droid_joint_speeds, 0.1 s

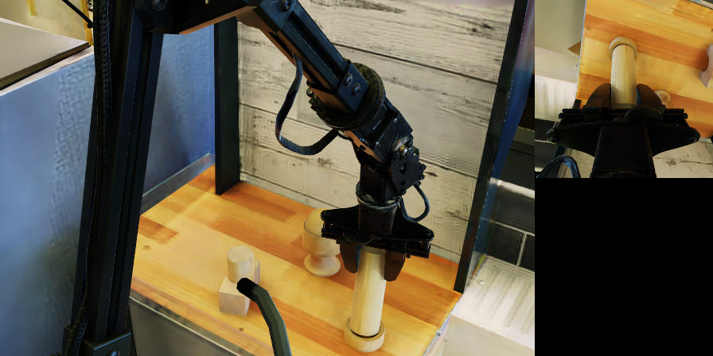R joints -3 16 28 13 32 -32, 331 -2 92, 23 8 -97, -31 95 1, 29. Camera -125 -213 507, 67 50 -55, 59 -81 0

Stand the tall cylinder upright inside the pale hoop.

[-0.11, -0.09, 0.44, 1.04, -0.65, -1.15, 0.67]
